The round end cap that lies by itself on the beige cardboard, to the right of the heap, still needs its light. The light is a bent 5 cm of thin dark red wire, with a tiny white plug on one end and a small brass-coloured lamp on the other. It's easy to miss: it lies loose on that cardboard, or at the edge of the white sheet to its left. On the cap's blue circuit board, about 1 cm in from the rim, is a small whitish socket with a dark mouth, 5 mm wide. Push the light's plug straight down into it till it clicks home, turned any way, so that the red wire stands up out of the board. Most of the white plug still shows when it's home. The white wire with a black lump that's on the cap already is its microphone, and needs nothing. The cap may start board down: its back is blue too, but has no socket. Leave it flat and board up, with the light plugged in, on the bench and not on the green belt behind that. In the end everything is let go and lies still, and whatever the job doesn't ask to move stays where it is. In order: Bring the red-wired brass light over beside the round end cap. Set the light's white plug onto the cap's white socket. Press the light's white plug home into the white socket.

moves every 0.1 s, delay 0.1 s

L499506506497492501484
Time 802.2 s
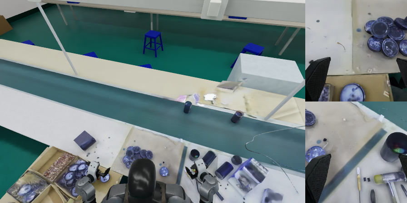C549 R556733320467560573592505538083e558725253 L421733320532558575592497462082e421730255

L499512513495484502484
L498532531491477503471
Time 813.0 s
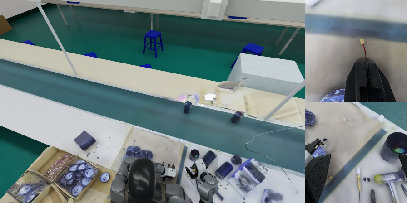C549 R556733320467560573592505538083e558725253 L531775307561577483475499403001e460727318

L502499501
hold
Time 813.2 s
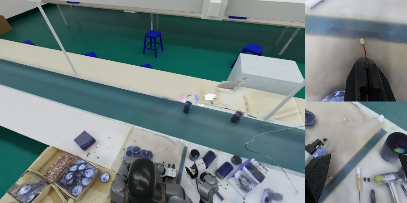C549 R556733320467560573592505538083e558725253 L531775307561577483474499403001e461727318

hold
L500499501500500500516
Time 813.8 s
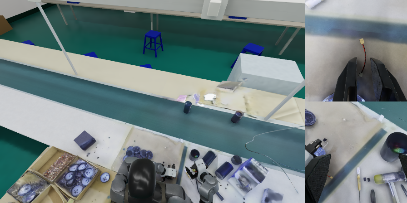C549 R556733320467560573592505538083e558725253 L531775308561577483474499403015e461727318

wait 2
L500494499500500500510
L500489500499500500510
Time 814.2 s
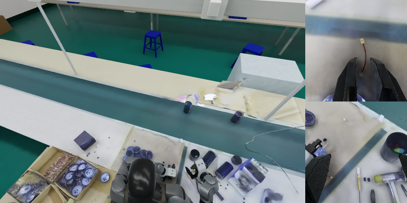C549 R556733320467560573592505538083e558725253 L531774308561578484474500403019e461726318

L496480500499500500515
L492474502499500500511
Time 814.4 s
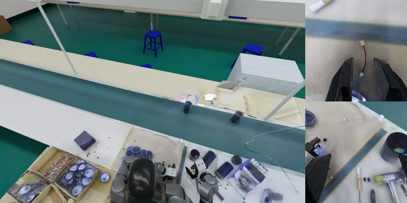C549 R556733320467560573592505538083e558725253 L531771308561578484474500403029e460725319

L485473502498493497508
L481475504498485495500
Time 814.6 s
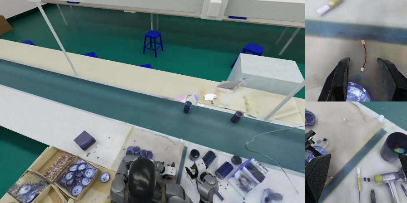C549 R556733320467560573592505538083e558725253 L529767309562577486476501403035e457724320

R492508497501493500483 L463473508497478492505
R485515494501485500483 L448469514498475491500
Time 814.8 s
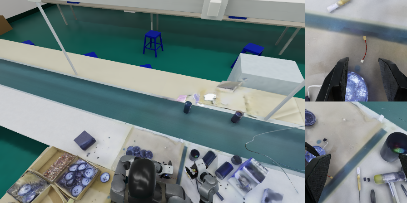C549 R556734319466560572592505539076e557725252 L524763311566574493490500400038e449726318

R469533487502479500471e479503477 L436469517500475490505e430512469
R456546483502476499479e470505474 L437469513501478490500e431503460
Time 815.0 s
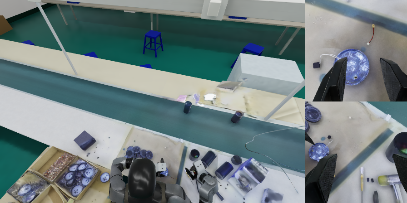C549 R552738317458560568587505549058e554726249 L512758314570571504508498400041e438728313

R448555481503476499487 L435472517503479491500
R447556483504476499500 L434473519504480491500
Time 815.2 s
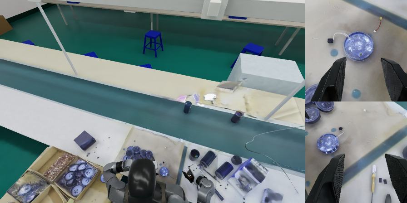C549 R544748313449559563580505560047e548727245 L499755318571569516523499403043e425727304

R455553485503478499500 L437473518504481489500
R462548486502479500500 L438473522507480489500
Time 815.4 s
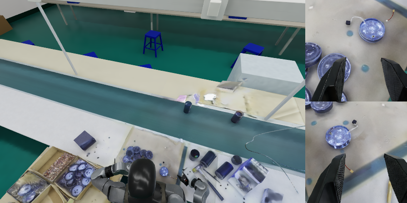C549 R537758311443558558573503568046e543729243 L486753320571566525536496407043e414719292

R474536491502482500500 L439471526510478489500
R483526493501485501500 L438468530513476488500
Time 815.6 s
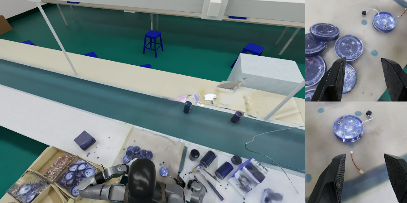C549 R532765309438558552565502576046e542731244 L473752321568565535551493414043e408707279

R490513496501491501500e507500504 L454465533517477489500e503493448
R494505497500496500500e506496500 L461466535520476492500e506516453
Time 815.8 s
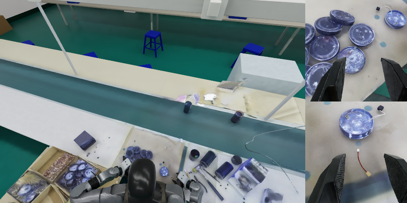C549 R531769308434558548560502580046e543732245 L463747325566556550564492424043e408703269

R495499500 L477483518512484498500
R495497501 L488498504504488499500
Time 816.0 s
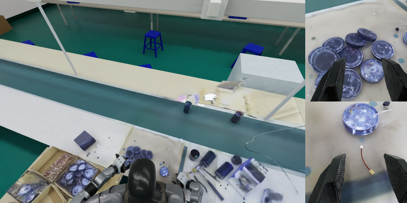C549 R531769308435559547560502580046e543731245 L459743329562550560571497429043e409705263

R496497501 L497500501502494500500
R496497501 L499503498
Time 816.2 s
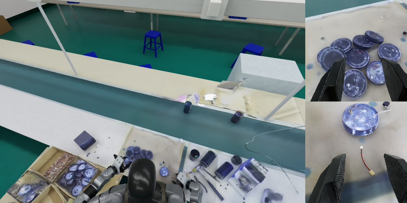C549 R530769308435559547560502580046e543731245 L458742330558546567576500434043e409706261

R497497500 L499505496
R498498500 L499505496
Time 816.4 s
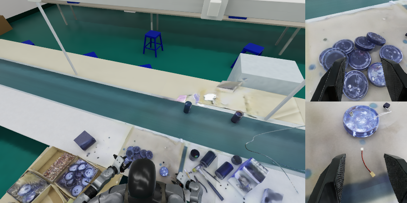C549 R530769308434558548560502580046e543731245 L458742330558546567576500435043e409707260

L500505496
L500504497
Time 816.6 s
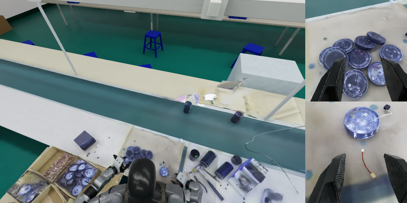C549 R530768308434558548559502580046e543731244 L457742330557547567576500435043e409706260

L500503497
L500503498
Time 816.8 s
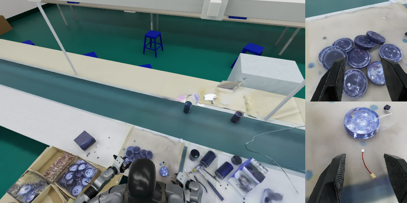C549 R530768308434558548559502581046e543731244 L457742330557547567576499435043e409706260

hold
hold
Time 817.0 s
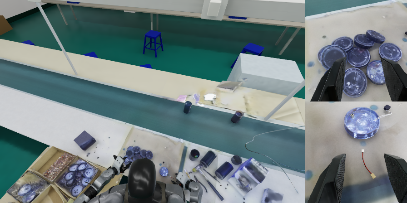C549 R530768308434558548559502581046e543731244 L458743329557548566576499435043e409706260

hold
hold
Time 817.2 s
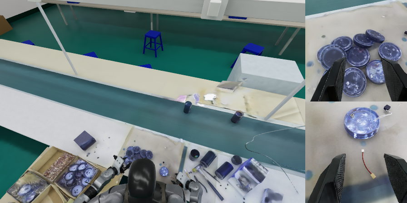C549 R530768308434558548559502581046e543731244 L458743329558548566576499435043e409706260

R498504501500502500468
R496507502500504500468
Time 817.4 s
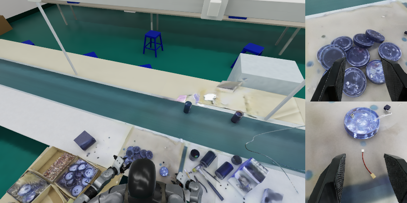C549 R530768308434558548559502580040e543731244 L458743329558548566576499435043e409706260

R495511502500505500480
R496512501500505500500
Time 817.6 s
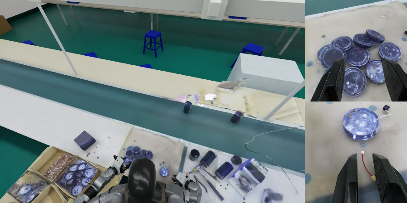C549 R528770309435557550562502578015e542732244 L458743329558548566576499435043e409706260

R497512500500503500500
R499511500
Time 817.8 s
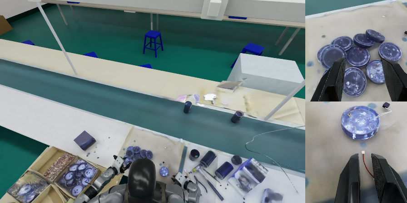C549 R528772309436557552564502577014e540732244 L458743329557548566576499435043e409706260

R500509499
R500508499
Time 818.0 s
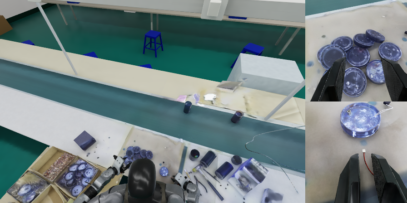C549 R528773309437557552564502577014e540733244 L458743329557548566576499435043e409706260

R499508499
R499508500
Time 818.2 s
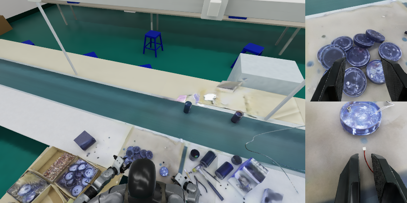C549 R528774309437557552564502577014e540733245 L457743329557548566576499435043e409706260

R499506500
R500504500
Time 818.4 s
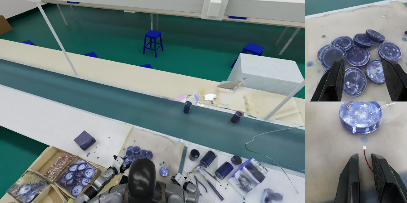C549 R528775309436557552564501577014e540733245 L457743329557548566576499435043e409706260

R500503499
R500503499
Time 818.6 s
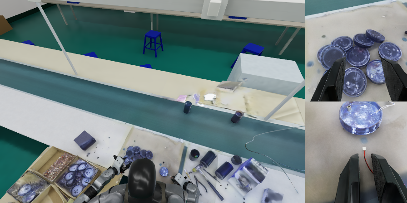C549 R528775309436556552564501577014e540734245 L457743329557548566576499435043e409706260

R500504499
R500504498
R500503499
R500502499
R500502499
R500502499
R500502499
R500502499
R500502499
R500502499
R500502499
R500502499
R500502499499501500486
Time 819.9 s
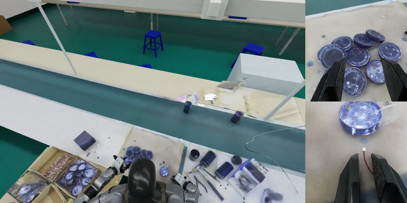C549 R528775309436556553564501577014e540734245 L458743329557548566576499435043e409706260

R500502499499501500486
R501502499
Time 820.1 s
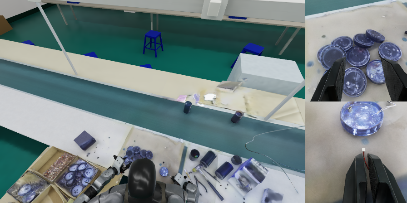C549 R527775309436556553564501577000e540734245 L458743329557548566576499435043e409706260

R502502499
R502502499
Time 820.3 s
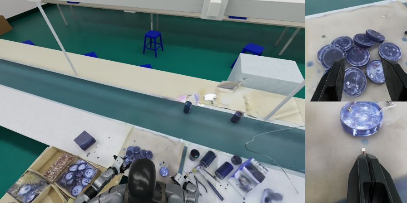C549 R527775309436556553564501577000e540734245 L458743329557548566576499435043e409706260

R502502499
R502498499
R502493499
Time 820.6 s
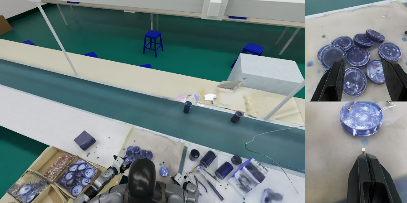C549 R527775309436556553564501577000e540733245 L458743329557548566576499435043e409706260

R502488499
R501483500
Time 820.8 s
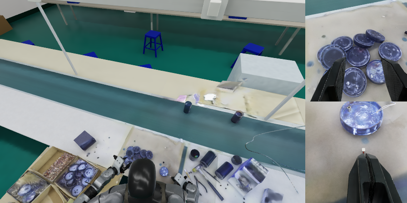C549 R528774308437558552565502576000e540733244 L458743329557548566576499435043e409706260

R500479502
R500478502
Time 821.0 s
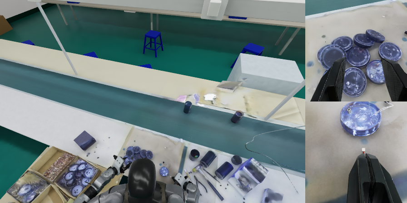C549 R528771309438558552565502576000e540732243 L458743329557548566576499435043e409706260

R500483502
R500490501
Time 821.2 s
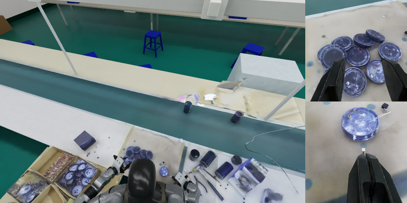C549 R528769309438558552565502576000e540731243 L458743329557548566576499435043e409706260

R500495501
R500496501
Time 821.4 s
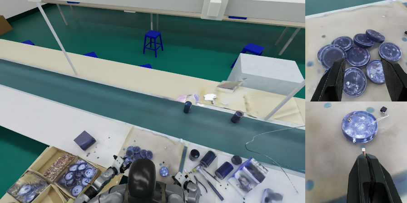C549 R528768309438558552565502576000e540731243 L458743329557548566576499435043e409706260

R500496501
R500496501
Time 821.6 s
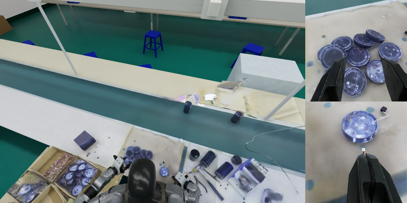C549 R528768309438558552565502576000e540731243 L458743329557548566576499435043e409706260

R500497501
hold
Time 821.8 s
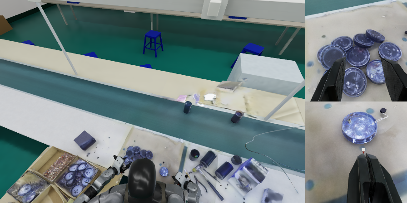C549 R528767309437557553565502576000e540731243 L458743329557548566576499435043e409706260

hold
hold
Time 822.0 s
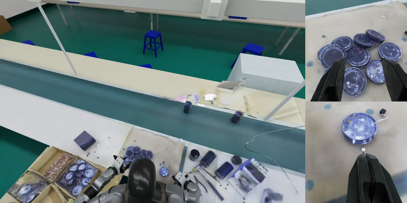C549 R528767309437557553565501576000e541731243 L458743329557548566576499435043e409706260

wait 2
R500498500504495495500
R500497500509491489500
R498495500516484481500
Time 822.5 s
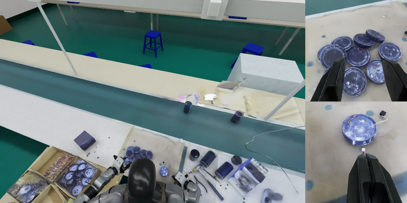C549 R528766309437558552561495579000e541730242 L458743329557548566576499435043e409706260

R497494501520480475500
R495493503523477472500
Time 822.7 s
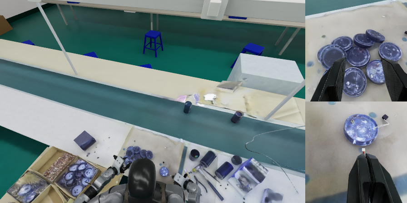C549 R527765309439560552550478584000e541730242 L458743329557548566576499435043e409706260

R493493503523476472500
R491494503522475472500
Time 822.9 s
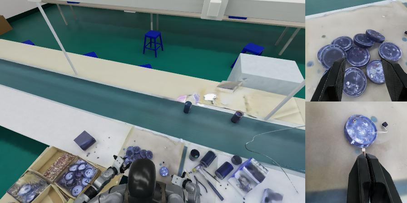C549 R526764310442563552533459585000e542729242 L458743329557548566576499435043e409706260

R490494504522475472500
R489494505521474472500
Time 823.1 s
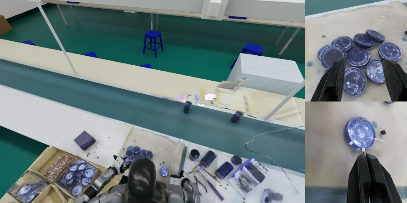C549 R525763310445565552513445582000e542729242 L458743329557548566576499435043e409706260

R488495506521473472500
R488496506520473472500
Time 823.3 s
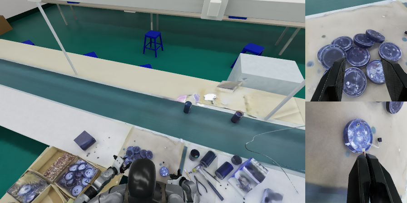C549 R523762311448567552490434575000e543730243 L458743329557548566576499435043e409706260

R487497505519473472500
R486497505518472473500
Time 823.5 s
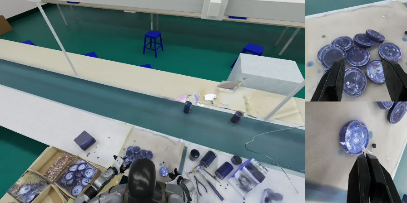C549 R521761312451570552467430563000e544731245 L458743329557548566576499435043e409706260

R485498505518471473500
R486499505517471473500
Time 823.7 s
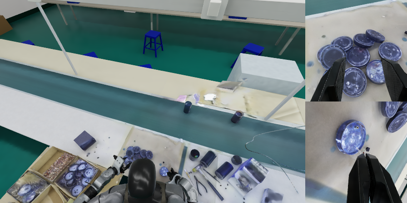C549 R519760313454572552446431547000e545732247 L458743329557548566576499435043e409706260

R486500504516471473500
R486502504515470474500
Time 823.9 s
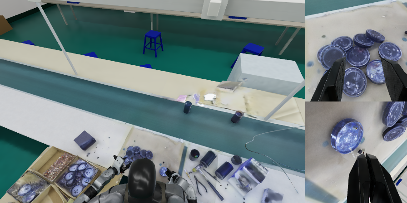C549 R517760315456573552428437529000e547734251 L458743329557548566576499435043e409706260

R487503503514470474500
R488505502513469474500
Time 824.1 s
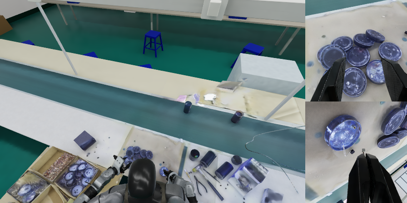C549 R515760315459575551415448509000e549735255 L458743329557548566576499435043e409706260

R489506502513469474500e507509530
R491507501512469475500e507507532
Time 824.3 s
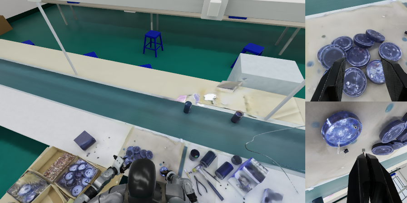C549 R513760316461577550408462488000e551736260 L458743329557548566576499435043e409706260

R493508500511469475500
R496509499509472477500
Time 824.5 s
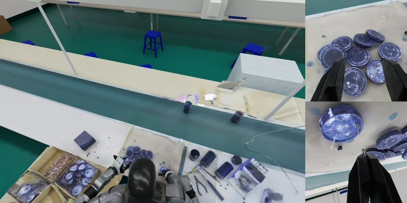C549 R512761317464579550408478468000e553737266 L458743329557548566576499435043e409706260

R496509499507475481500
R498507498505482487500
